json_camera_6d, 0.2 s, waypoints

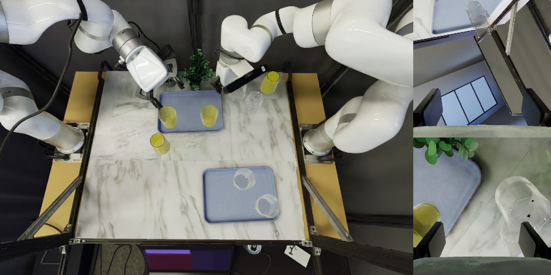R 91 -215 869, 3 39 92, 83 -53 19, 88. L -108 -121 644, 62 77 10, 77 -59 -25, 88. Camera 872, 0 -33 -94
{"right": {"position": [0.091, -0.215, 0.869], "rotation": [-0.564, -0.754, 0.338, 0.825, -0.530, 0.195], "gripper": 0.088}, "left": {"position": [-0.108, -0.121, 0.644], "rotation": [0.134, -0.237, 0.962, 0.770, -0.586, -0.252], "gripper": 0.088}}

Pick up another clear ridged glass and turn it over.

{"right": {"position": [0.148, -0.249, 0.884], "rotation": [-0.545, -0.767, 0.339, 0.838, -0.513, 0.186], "gripper": 0.089}, "left": {"position": [-0.108, -0.121, 0.644], "rotation": [0.134, -0.237, 0.962, 0.770, -0.586, -0.251], "gripper": 0.088}}
